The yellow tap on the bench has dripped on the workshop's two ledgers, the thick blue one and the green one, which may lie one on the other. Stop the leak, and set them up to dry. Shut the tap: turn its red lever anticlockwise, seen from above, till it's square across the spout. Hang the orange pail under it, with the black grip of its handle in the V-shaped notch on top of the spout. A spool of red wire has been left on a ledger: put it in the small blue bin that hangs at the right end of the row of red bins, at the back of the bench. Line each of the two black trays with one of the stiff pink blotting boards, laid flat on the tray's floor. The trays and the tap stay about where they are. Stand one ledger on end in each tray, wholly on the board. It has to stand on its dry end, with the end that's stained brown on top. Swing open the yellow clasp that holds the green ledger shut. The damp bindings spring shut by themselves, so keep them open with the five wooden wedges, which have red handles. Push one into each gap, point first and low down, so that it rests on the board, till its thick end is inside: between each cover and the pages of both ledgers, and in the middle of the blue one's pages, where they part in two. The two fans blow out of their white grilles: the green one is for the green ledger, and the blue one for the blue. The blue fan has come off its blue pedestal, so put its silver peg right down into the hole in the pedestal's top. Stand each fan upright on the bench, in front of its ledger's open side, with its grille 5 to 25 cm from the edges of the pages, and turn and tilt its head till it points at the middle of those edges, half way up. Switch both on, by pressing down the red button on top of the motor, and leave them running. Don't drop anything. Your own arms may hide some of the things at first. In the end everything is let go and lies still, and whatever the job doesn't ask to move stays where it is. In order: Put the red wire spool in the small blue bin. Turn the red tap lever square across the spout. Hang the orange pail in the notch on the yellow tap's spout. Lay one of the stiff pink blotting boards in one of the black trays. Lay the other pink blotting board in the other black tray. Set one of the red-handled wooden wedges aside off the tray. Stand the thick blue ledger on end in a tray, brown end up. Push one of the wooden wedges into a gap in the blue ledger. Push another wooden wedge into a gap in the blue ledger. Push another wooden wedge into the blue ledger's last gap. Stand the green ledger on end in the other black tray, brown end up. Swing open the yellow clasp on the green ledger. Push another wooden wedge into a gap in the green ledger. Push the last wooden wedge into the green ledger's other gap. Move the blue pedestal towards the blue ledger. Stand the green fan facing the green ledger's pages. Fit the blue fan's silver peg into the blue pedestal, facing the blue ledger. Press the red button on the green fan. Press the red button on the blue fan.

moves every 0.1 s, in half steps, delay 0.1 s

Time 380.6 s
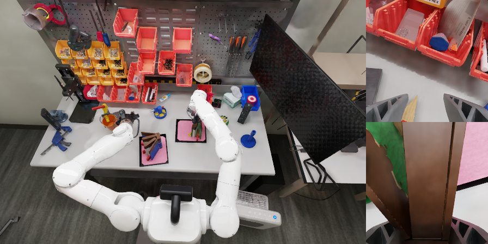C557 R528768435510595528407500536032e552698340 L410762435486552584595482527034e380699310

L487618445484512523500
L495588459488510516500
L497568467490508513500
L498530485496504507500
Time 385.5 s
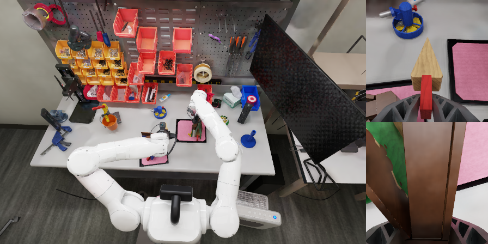C557 R528768435510595528407500536032e552698340 L473757394501577564600499499010e402677321

L549596406492512502491
L561596432502524501491
L579592460515534498491
L583582488520538494491e555536560
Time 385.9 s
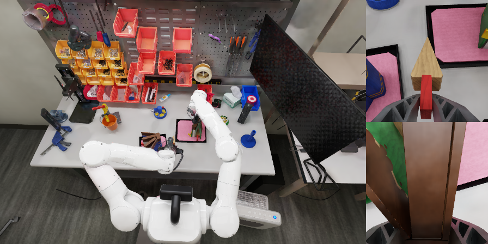C557 R528768435510595528407500536032e552698340 L485774381509575566599499487010e409681331

L582570508522542495491e549542554
L572560528517536496491
L562556536513530498491
L536536544507518500491
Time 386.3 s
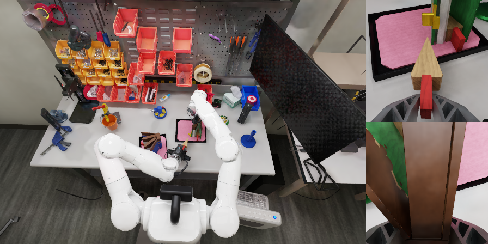C557 R528768435510595528407500536032e552698340 L501785384530565570593499462010e418687340

L516526538500508500491
L506508525
L500504507
L501502498
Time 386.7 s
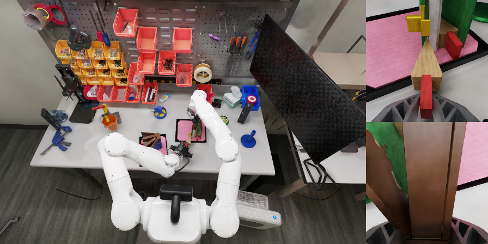C557 R528768435510595528407500536032e552698340 L506790391536562570589499455010e421690343

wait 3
L502502501
L501502503500502500491
L500502504
L499500506500502500491
L500500507
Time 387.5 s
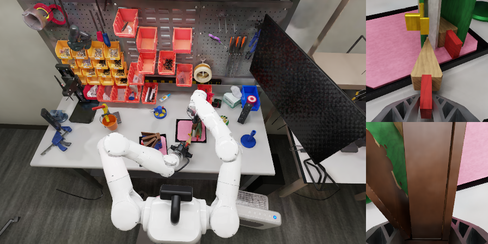C557 R528768435510595528407500536032e552698340 L506790391537562569588499453010e420691343

L499500506500502500491
L499500506
L497500508499502502491
L500498507502504501491
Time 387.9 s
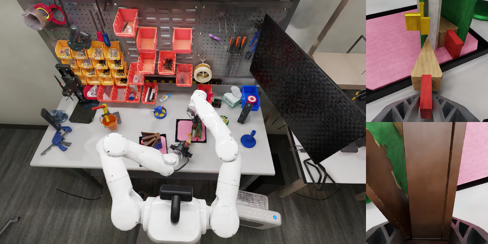C557 R528768435510595528407500536032e552698340 L506791392538563568588499452010e420691343

L499498509
L497500508
L497500508
L496500510500502500491
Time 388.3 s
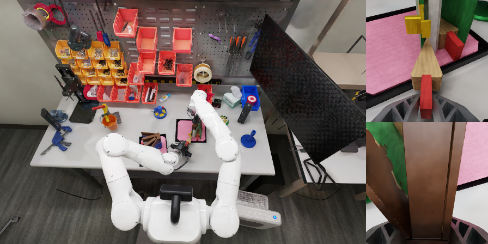C557 R528768435510595528407500536032e552698340 L506791393539562568587500451010e419691343

L496498510
L494498513
L496498514500502500491
L495498516
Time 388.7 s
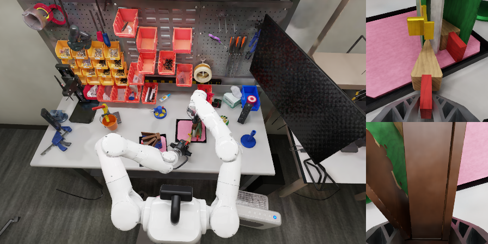C557 R528768435510595528407500536032e552698340 L506791395540563567586499449010e418691342

L493498519502502501491
L493498515
L500500500500500500491
R496502500 L500500500
